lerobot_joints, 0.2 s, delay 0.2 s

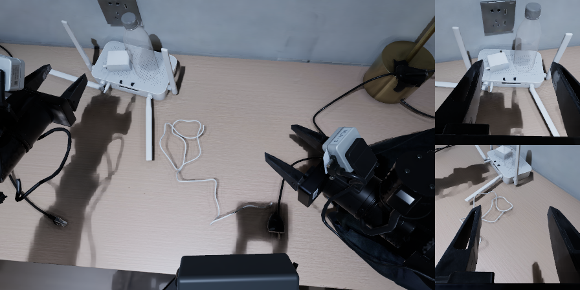R joints 41 73 -43 -26 2 -10, 312 -101 254, 68 68 -26, 71 -71 0, 60. L joints -5 83 -51 -31 -9 6, 442 259 254, 93 -27 -25, -28 -96 0, 60. Camera 141 6 687, 37 -1 -93, -2 -100 0
{"right_j1.pos": 41.0, "right_j2.pos": 73.0, "right_j3.pos": -42.7, "right_j4.pos": -25.5, "right_j5.pos": 1.9, "right_j6.pos": -10.3, "right_grip.pos": 56, "left_j1.pos": -5.0, "left_j2.pos": 83.2, "left_j3.pos": -50.7, "left_j4.pos": -31.0, "left_j5.pos": -9.0, "left_j6.pos": 6.5, "left_grip.pos": 56}

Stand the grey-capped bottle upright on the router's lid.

{"done": true}
